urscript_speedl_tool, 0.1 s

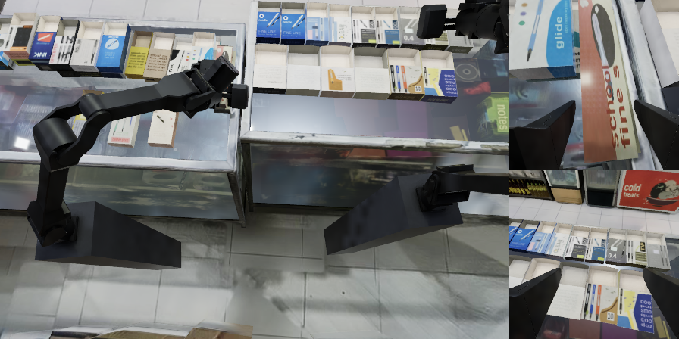R 420 577 549, -7 68 73, 100 1 9, 86. L -105 793 496, 13 79 59, 99 -6 -14, 61. Camera 833, -1 95 32, 100 1 0

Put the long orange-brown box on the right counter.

speedl(in_tool([0.000, 0.000, 0.000, 0.00, 0.00, 0.00]), a=5) # right
rq_move(0) # right
speedl(in_tool([-0.003, 0.003, 0.002, 0.00, 0.00, 0.00]), a=5) # left
rq_move(85) # left
